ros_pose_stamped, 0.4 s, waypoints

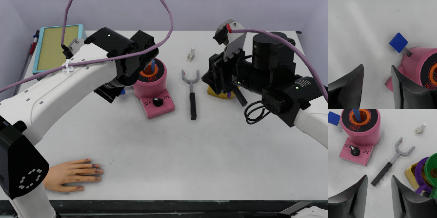R 362 -112 232, 70 56 -45, 63 -78 1, 32. L 353 171 185, 44 56 -70, 86 -47 17, 39. Camera -35 16 727, 51 -1 -86, -1 -100 1
right_pose: {position: {x: 0.3621, y: -0.1117, z: 0.2319}, orientation: {x: -0.800, y: -0.286, z: -0.498, w: 0.171}}
right_gripper: {position: 0.0323}
left_pose: {position: {x: 0.3532, y: 0.1709, z: 0.1851}, orientation: {x: -0.776, y: -0.497, z: -0.367, w: 0.125}}
left_gripper: {position: 0.0388}

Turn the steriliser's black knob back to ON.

right_pose: {position: {x: 0.3294, y: -0.1689, z: 0.2122}, orientation: {x: -0.828, y: -0.275, z: -0.463, w: 0.158}}
right_gripper: {position: 0.0336}
left_pose: {position: {x: 0.3671, y: 0.1109, z: 0.1632}, orientation: {x: -0.788, y: -0.479, z: -0.361, w: 0.139}}
left_gripper: {position: 0.0399}
